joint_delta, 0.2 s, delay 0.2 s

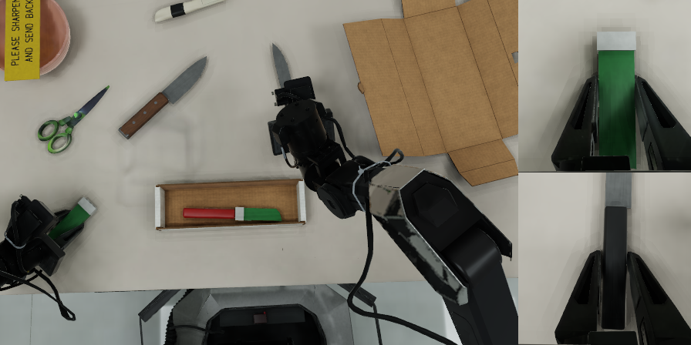R joints 34 134 -76 -20 -22 13, 469 -71 15, 70 12 -71, 16 -99 0, 18. L joints 15 117 -21 -42 -42 51, 310 309 12, 49 -52 -71, -73 -68 0, 27. Camera 202 5 909, 19 -1 -98, -7 -100 0

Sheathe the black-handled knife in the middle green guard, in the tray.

R502472487545499500482 L501440478589498503473
